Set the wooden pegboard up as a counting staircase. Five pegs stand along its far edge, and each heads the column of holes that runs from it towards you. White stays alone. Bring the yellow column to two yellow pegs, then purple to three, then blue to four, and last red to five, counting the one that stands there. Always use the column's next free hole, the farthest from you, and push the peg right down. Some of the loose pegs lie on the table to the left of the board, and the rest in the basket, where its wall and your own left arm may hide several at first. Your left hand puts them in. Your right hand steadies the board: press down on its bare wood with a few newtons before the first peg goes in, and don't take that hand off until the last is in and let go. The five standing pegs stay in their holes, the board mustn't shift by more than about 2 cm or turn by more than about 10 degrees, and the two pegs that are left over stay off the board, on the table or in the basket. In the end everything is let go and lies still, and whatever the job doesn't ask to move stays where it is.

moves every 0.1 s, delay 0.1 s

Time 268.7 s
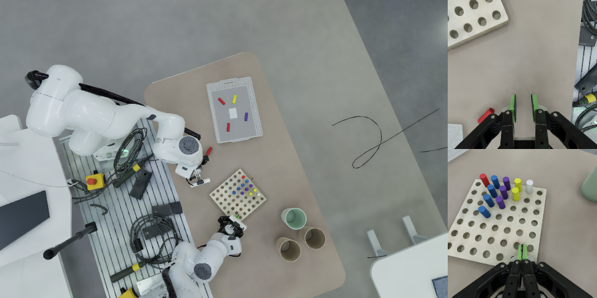C582 R516854222540576551579500439000e452725140 L464849277496600491406494467030e371721316

R498503499 L479499516517506502500
R499503498 L479499515517505502500
R499503498 L481499514517505501500
R498503499 L490499509510503500500
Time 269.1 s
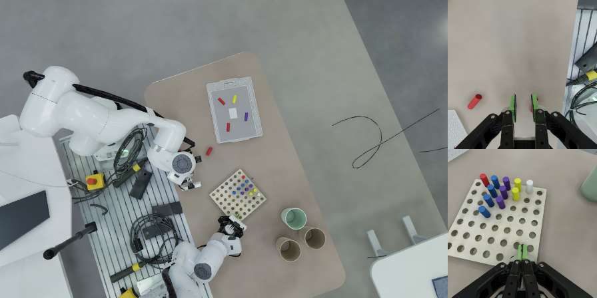C582 R516854222540576551579500439000e452725140 L455850284493598517403497475030e368721315

R498503499 L492499507509502501500
R499503498 L490499510511503501500
R499503498 L490499507512503501500
R498503499 L494501504510502501500
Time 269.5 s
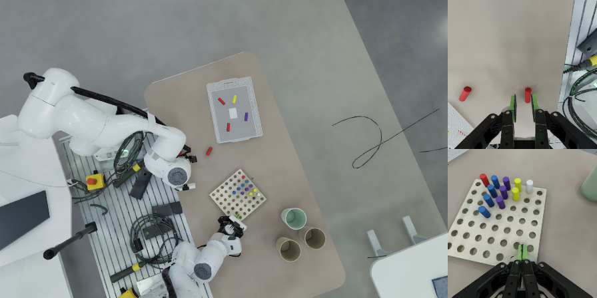C582 R516854222540576551579500439000e452725140 L451850287492595530402499478030e368721314

R498503499 L496502506509501501500
R499503498 L496502504509502500500
R499503498 L496500502508502500500
R498503499 L499501502507501501500
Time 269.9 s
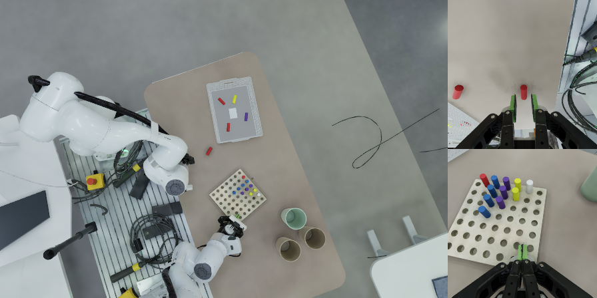C582 R516854222540576551579500439000e452725140 L448851289491589544402500481030e371722311

R498503499 L502504501506501501500
R499503498 L502505501504501500500
R499503498 L501502499
R498503499
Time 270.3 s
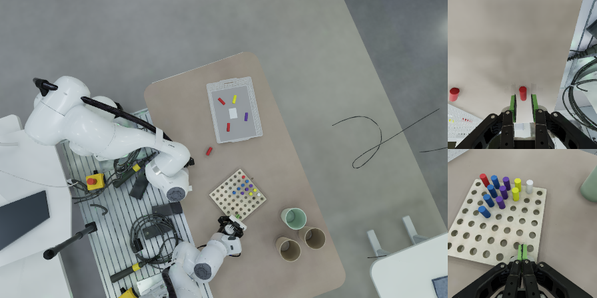C582 R516854222540576551579500439000e452725140 L448853290491586550402500482030e375722308

R498503499
R499503498
R499503498
R498503499
R498503499
R499503498
R499503498 L500505503
R498503499 L499511506
R498503499 L499512505
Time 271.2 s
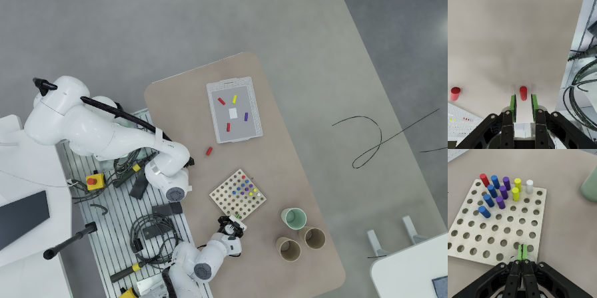C582 R516854222540576551579500439000e452725140 L448854290491587549402500482030e375722309

R499503498 L501509503
R499503498 L502503501
R498503499 L501502501
R498503499 L501502501500499501471
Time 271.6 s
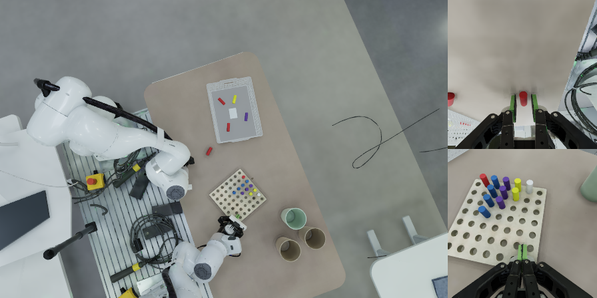C582 R516854222540576551579500439000e452725140 L448856291491587549402500482030e376722308

R499503498 L500502501500499501471
R499503498 L501501500500500501475
R498503499 L500499499500500500485
R498503499 L501491496498499500489
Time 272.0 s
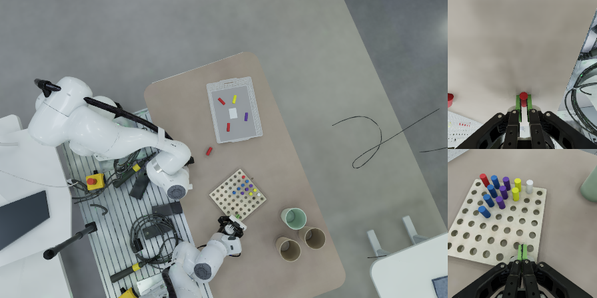C582 R516854222540576551579500439000e452725140 L448857292491587549402500482012e375722309

R499503498 L500483494496499499489
R499503498 L508479492489498499489
R498503499 L515482491484496498490
R498503499 L523490491481495498490
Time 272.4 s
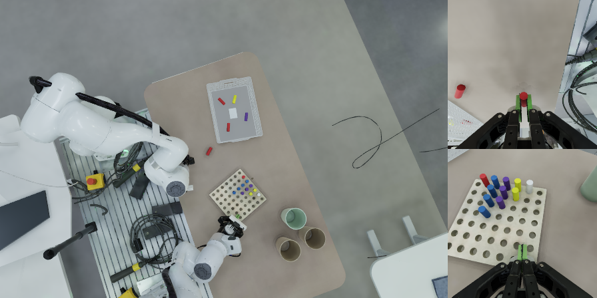C582 R516854222540576551579500439000e452725140 L452849288492593536403500478012e371722311

R499503498 L525495489482496498490
R499503498 L526497487482495498490
R498503499 L527496489483494498490
R498503499 L528496489483495498490
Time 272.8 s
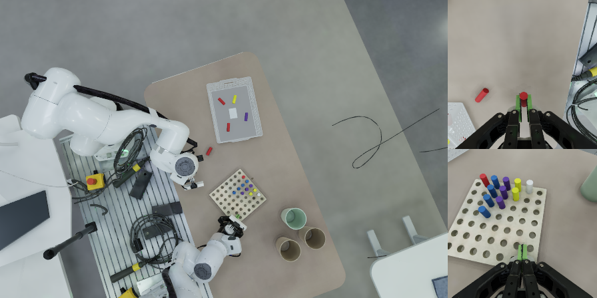C582 R516854222540576551579500439000e452725140 L463847284494599510405497470012e371721314

R499503498 L528495488482495498490
R499503498 L528495488482494498490
R498503499 L527495488483493497490
R498503499 L527495487483493497490
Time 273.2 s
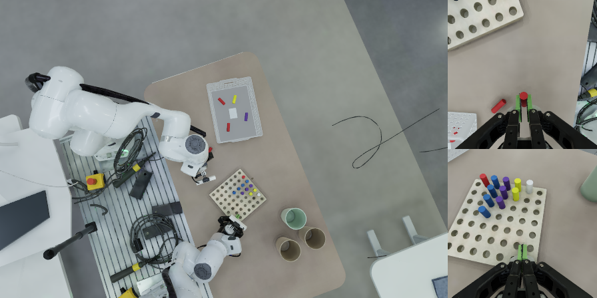C582 R516854222540576551579500439000e452725140 L475844279499599484408492462012e375722315

R499503498 L527494487483493497490
R499503498 L529494489483492497490
R498503499 L528494488484491496490
R498503499 L528495488485491495490
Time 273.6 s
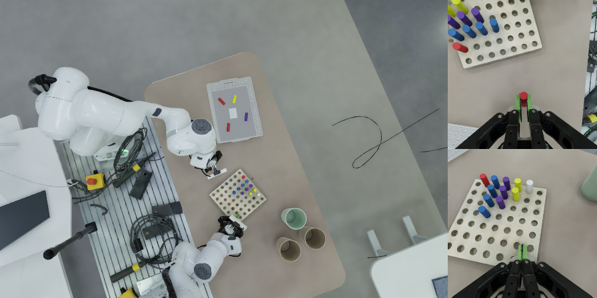C582 R516854222540576551579500439000e452725140 L486842274507592461413487453012e380722314

R498503498 L528495488485490494490
R499503498 L530496488486489493490
R499503498 L530498489487489493490
R498503499 L530498488489489491490
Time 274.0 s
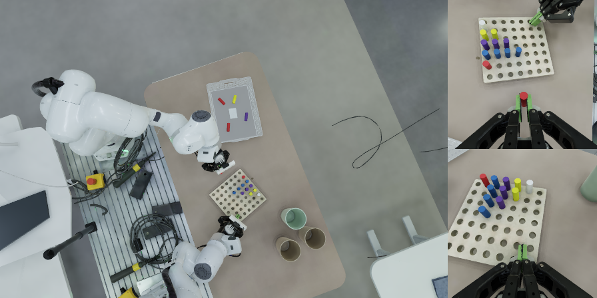C582 R516854222540576551579500439000e452725140 L498839269523581445420483442012e385724312

R498503499 L530498489490488490490
R499503498 L528500489491488488490
R499503498 L526502489493489488490
R498503499 L517503495497493492490
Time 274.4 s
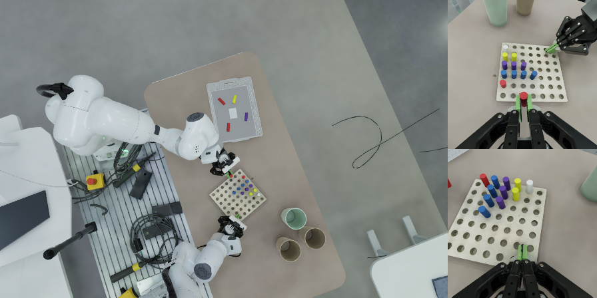C582 R516854222540576551579500439000e452725140 L510839265544568441429487431012e390725308

R498503499 L513505495498494491490
R499503498 L513504496497492489490
R499503498 L512508495498493490490
R498503499 L509508495499495492490
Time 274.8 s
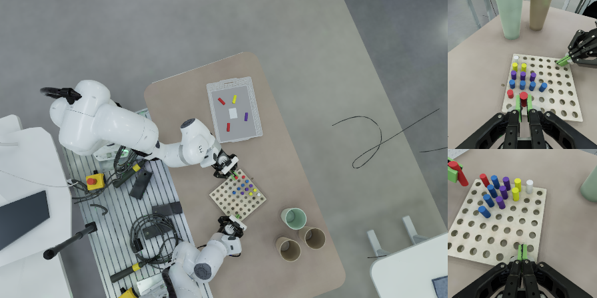C582 R516854222540576551579500439000e452725140 L514842263558559444434494425012e394727305

R498503499 L508505499498495492490
R499503498 L505507498499495492490
R499503498 L504507498499496493490
R498503499 L505505498500498496490
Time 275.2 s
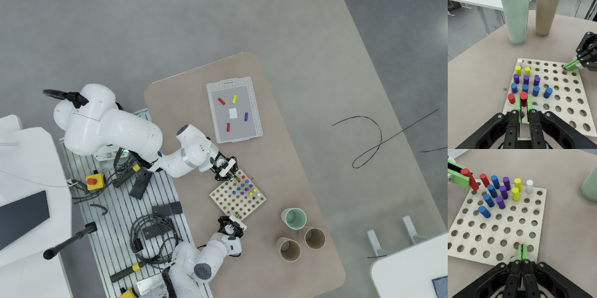C582 R516854222540576551579500439000e452725140 L516844262567552447439499421012e397728303

R498503499 L504506499500499498490
R499503498 L504505498
R499503498 L503503498
R498503499 L502501500
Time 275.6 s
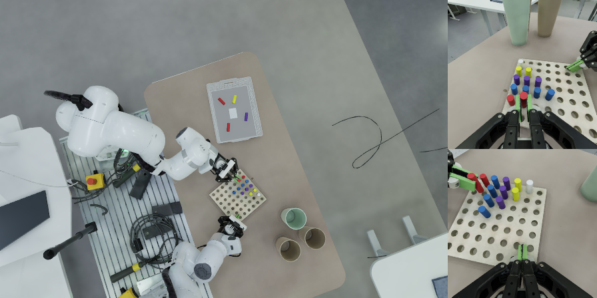C582 R516854222540576551579500439000e452725140 L517846261568551447439500421012e399729302

R498503499
R499503498
R499503498
R498503498
R498503499
R498503498
R499503498 L500502500
R498503498 L500504500
R498503499 L500506500
R499503498 L501506500
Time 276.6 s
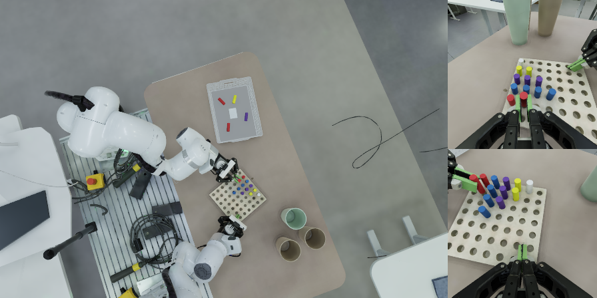C582 R516854222540576551579500439000e452725140 L518847261569551448439500421012e400730301

R499503498 L501505500
R498503499 L500505500
R498503499 L500506500
R499503498 L500507500
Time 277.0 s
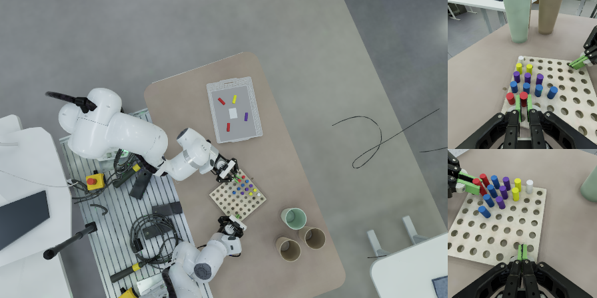C582 R516854222540576551579500439000e452725140 L518849261569551448439500420012e401730301

R499503498 L500506500
R498503498 L500505501
R498503499 L500505501
R498503498 L499505501
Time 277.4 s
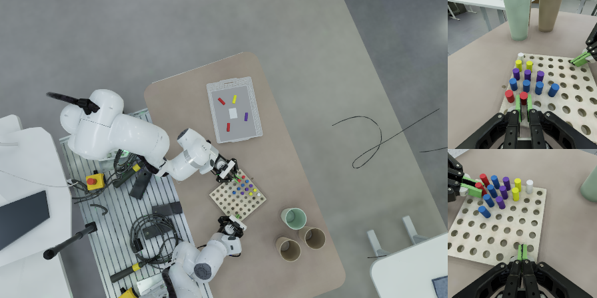C582 R516854222540576551579500439000e452725140 L518852261569550448439500420012e402731300

R499503498 L499504501e500501494
R499503498 L498504501e500501494
R498503498 L498504500
R498503499 L498504500
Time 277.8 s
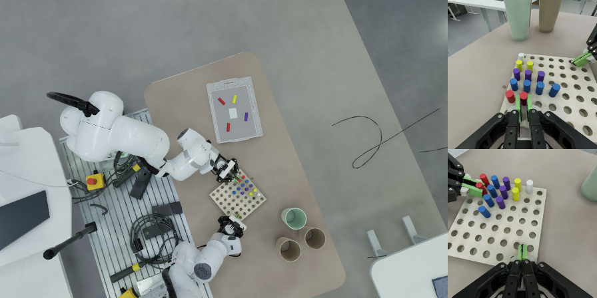C582 R516854222540576551579500439000e452725140 L518852261569550448439500420012e402731299

R498503498 L498504500
R499503498 L498504500
R499503498 L498504500
R498503498 L498504500
R498503499 L498502501500500501514
R499503498 L498501501500500501506
R499503498 L494498503501502501506
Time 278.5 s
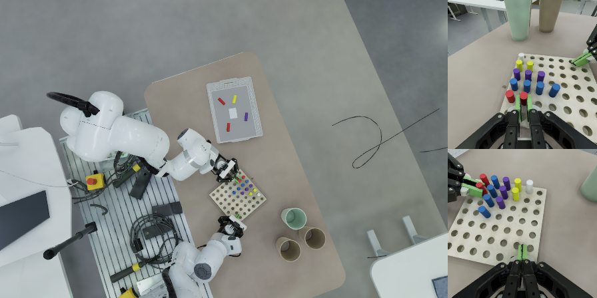C582 R516854222540576551579500439000e452725140 L518852261569550448440500420016e402731299

R498503499 L493492505501504502500
R498503498 L490487507503509505500
R499503498 L489486507505514508500
R498503498 L489488507507517508512
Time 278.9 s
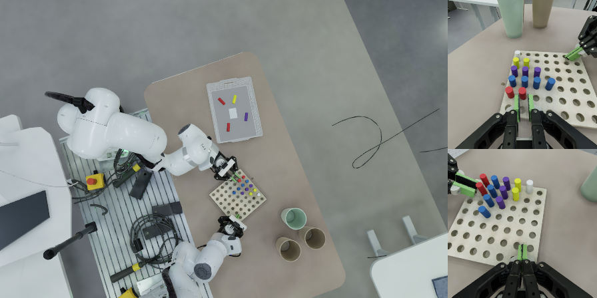C582 R516854222540576551579500439000e452725140 L514849263558557442430500429017e399729302

R498503499 L488491509507517507512
R499503498 L486494509508516505509
R499503498 L486496511509516504500
R498503499 L486497510510515503500
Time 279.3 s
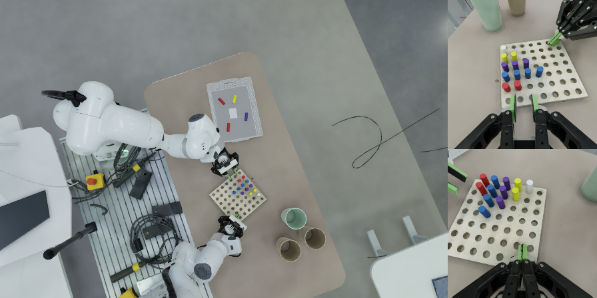C582 R516854222540576551579500439000e452725140 L509847267539569438414502448030e396727306

R498503499 L487499511512515502500
R499503498 L487499511513514501500
R499503498 L486500511513513501500
R498503499 L487499512514512500500
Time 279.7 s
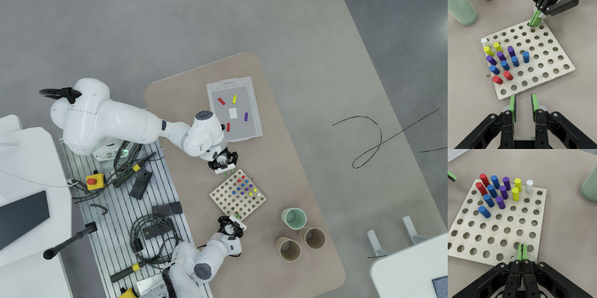C582 R516854222540576551579500439000e452725140 L504847272525580445405508469030e393726308

R498503499 L487499512515511499500
R499503498 L487499511515510498500
R498503498 L486500512515510498500
R498503499 L487500513516510499500
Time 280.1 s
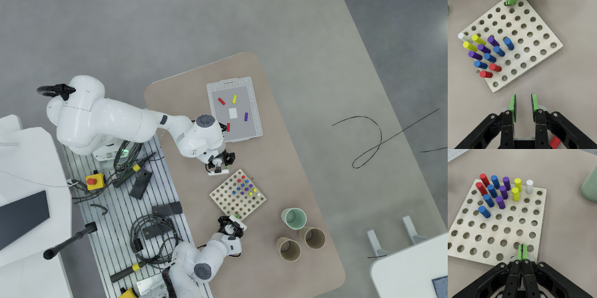C582 R516854222540576551579500439000e452725140 L499848276519589459402514486030e390725309

R498503498 L488500512517509499500
R499503498 L488500512517509498500
R498503498 L488500512517509498500
R498503499 L488499512517508498500
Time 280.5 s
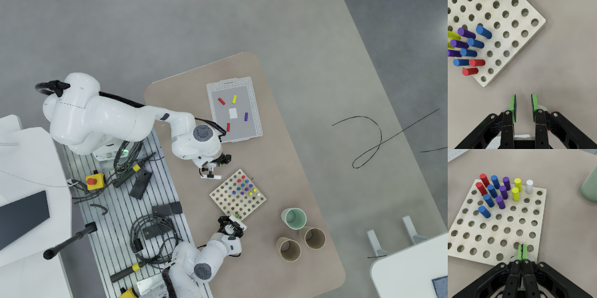C582 R516854222540576551579500439000e452725140 L493849281515597482402517508030e386724311

R498503498 L489498512517508498500
R498503498 L487499512517508498500
R498503498 L488499513517507498500
R499503498 L488499512517507498500
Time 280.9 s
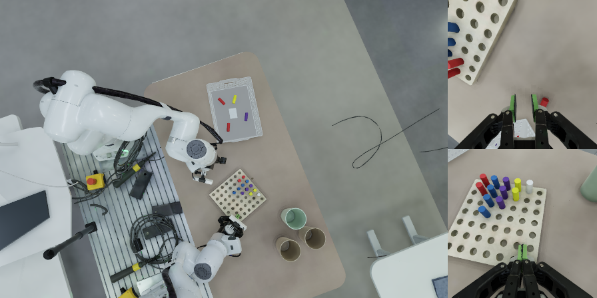C582 R516854222540576551579500439000e452725140 L488850286516599504404515524030e383723312

R498503498 L489499512518507498500
R498503498 L489499513518507498500
R499503498 L490498511516506498500
R498503498 L494498507510503499500
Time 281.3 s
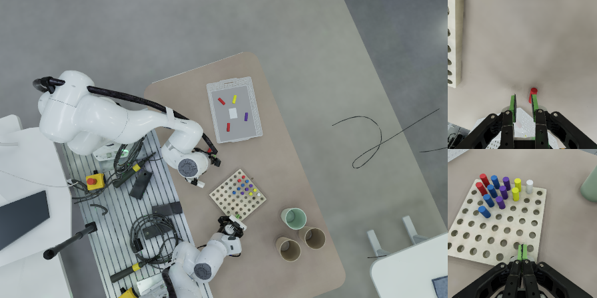C582 R516854222540576551579500439000e452725140 L483850290519594527408508538030e381723312

R498503499 L496499506508503499500
R498503498 L497500507509504499500
R499503498 L496501506510503499500
R498503498 L497501504508503499500
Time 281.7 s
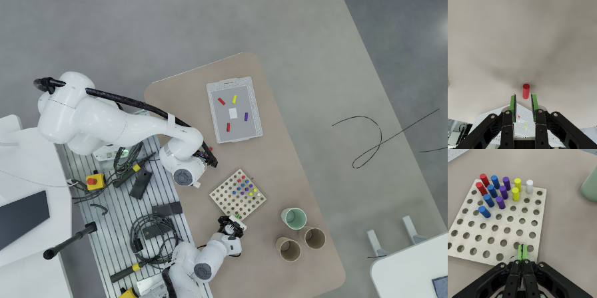C582 R516854222540576551579500439000e452725140 L481851293521590538410503543030e381723311

R498503498 L500502503506502499500
R498503498 L502504502504502499500
R498503498 L502505501504502499500
R499503498 L502502500
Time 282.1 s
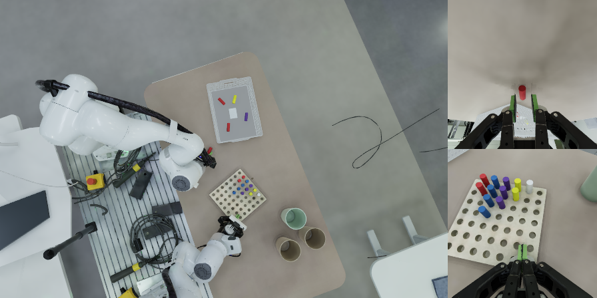C582 R516854222540576551579500439000e452725140 L481853294522587544411500546030e383723309

R498503498
R498503498 L502497500
R499503498 L501497500
R498503498
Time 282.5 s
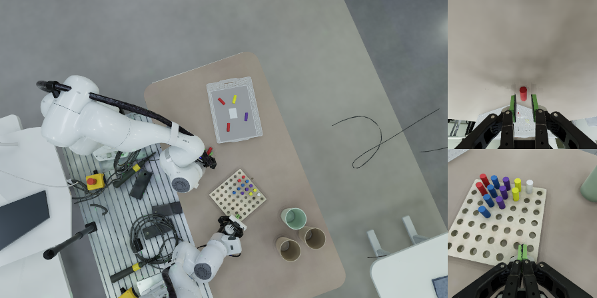C582 R516854222540576551579500439000e452725140 L481853294523586545411500546030e383723309

R498503499
R498503498
R499503498
R498503498 L501505502
R498503499 L503510503
R498503498 L503512502
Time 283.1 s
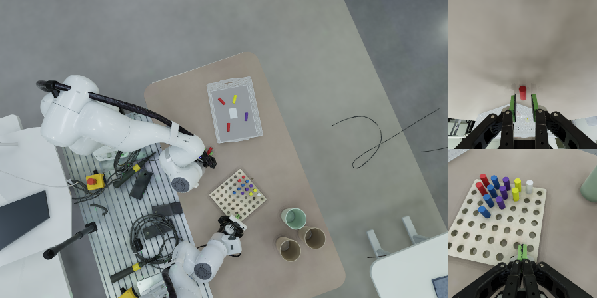C582 R516854222540576551579500439000e452725140 L481854295523586545411500546030e384723309

R499503498 L503509501
R498503498 L502503501
R498503498 L502502501
R498503498 L502502500500500500471
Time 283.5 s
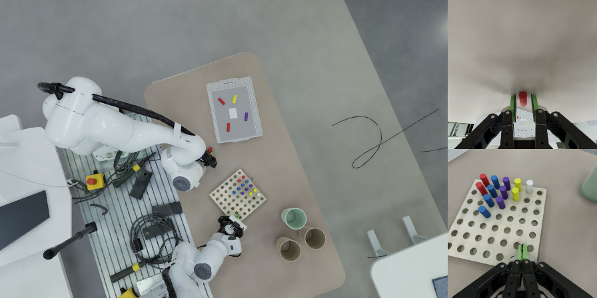C582 R516854222540576551579500439000e452725140 L482856296523586545411500546030e386724308

R498503498 L501502499500500500471
R498503498 L502501499500499500475
R498503498 L501500499500500500485
R498503498 L500494498498499501488
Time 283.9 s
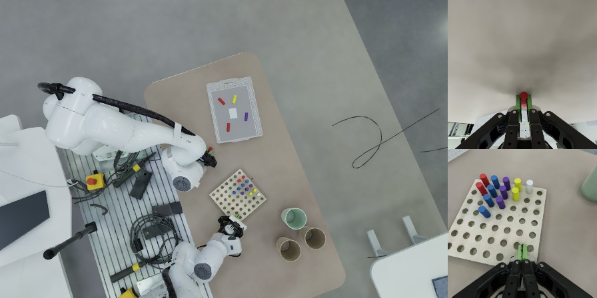C582 R516854222540576551579500439000e452725140 L482857295523586545411500546012e385724308

R498503498 L498488497496498501489
R498503498 L499483495490496500489
R499503498 L498484495485494500490
R498503498 L501489492482494501490
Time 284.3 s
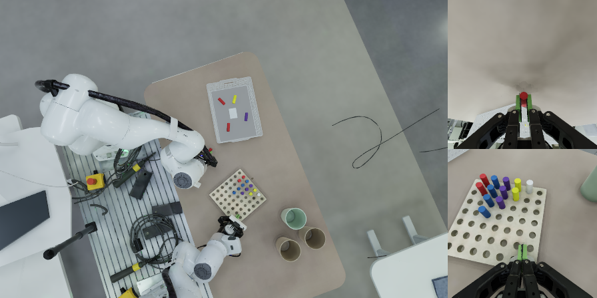C582 R516854222540576551579500439000e452725140 L482851293521592534408506540012e382723311

R498503498 L505492490482494501490
R498503498 L508495485483494502490
R498503498 L509496486483493502490
R498503498 L510495486483493502490
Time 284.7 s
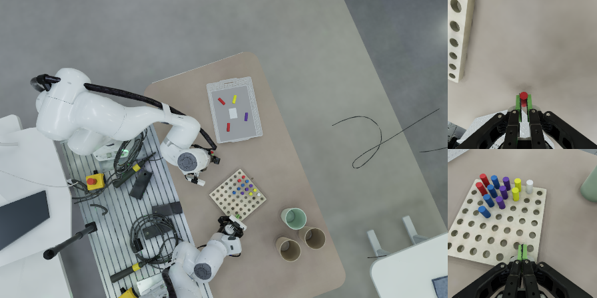C582 R516854222540576551579500439000e452725140 L485848288517598511405514527012e379722314

R498503498 L510496486483493501490
R498503498 L510496485483492501490
R498503498 L510496485483492501490
R499503498 L510496485483493502490
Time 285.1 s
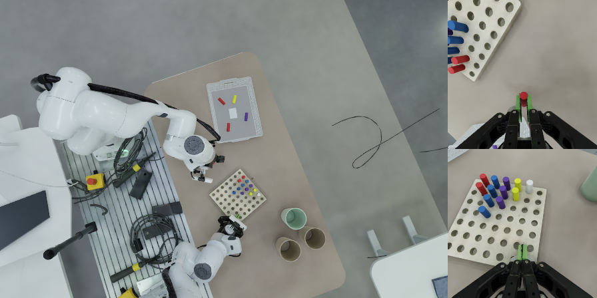C582 R516854222540576551579500439000e452725140 L489846283516598492402517513012e380722314

R498503498 L510495486484492502490
R498503499 L510494486484492502490
R498503498 L510494486484492501490
R499503498 L511494486484491501490
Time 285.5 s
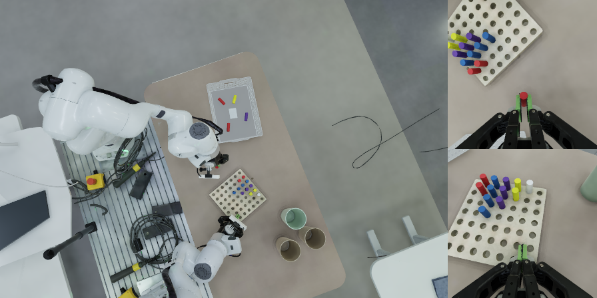C582 R516854222540576551579500439000e452725140 L493843277517593468401516494012e383723313

R498503498 L511495486484490502490
R498503499 L511494485484490502490
R498503498 L511494486485490501490
R499503498 L511495486486489500490
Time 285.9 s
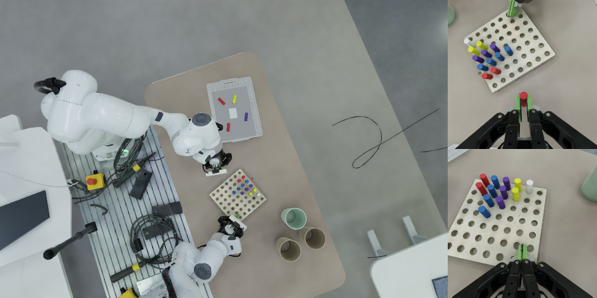C582 R516854222540576551579500439000e452725140 L497841273521586453403511477012e385723312

R498503498 L511496486486488500490
R498503499 L512497486487488500490
R498503498 L512497486487487499490
R499503498 L512497486488486498490
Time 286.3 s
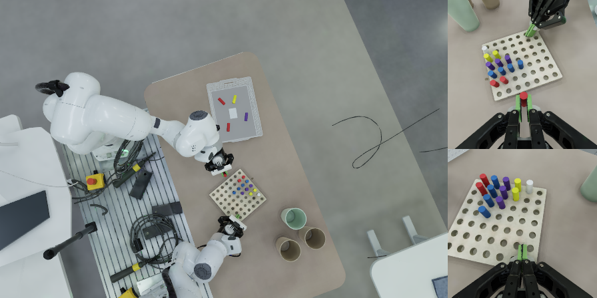C582 R516854222540576551579500439000e452725140 L502839266531574440410502456012e387724310

R499503498 L512499487490486497490
R498503499 L512501486491485496490
R498503499 L513502487491484495490
R499503498 L511506488492484494490
